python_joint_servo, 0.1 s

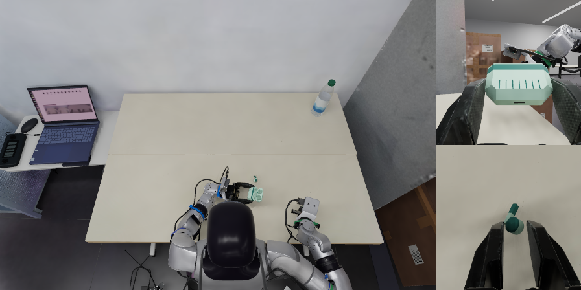R joints 39 -56 -29 -48 91 35 -46, 193 -297 78, 68 -27 -68, -34 -94 4, 17. L joints -41 9 -39 39 -53 -23 -81, 234 -86 140, -23 -88 40, -97 26 1, 53. Camera -98 26 1049, 52 1 -85, 0 -100 -2
right.servo_j([0.680, -0.969, -0.502, -0.842, 1.591, 0.614, -0.798])
right.gripper.move(0.017)
left.servo_j([-0.710, 0.158, -0.682, 0.687, -0.920, -0.407, -1.414])
left.gripper.move(0.053)

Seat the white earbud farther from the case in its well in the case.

right.servo_j([0.816, -1.091, -0.786, -0.758, 1.692, 0.744, -0.496])
right.gripper.move(0.001)
left.servo_j([-0.732, 0.119, -0.692, 0.753, -0.908, -0.435, -1.443])
left.gripper.move(0.038)
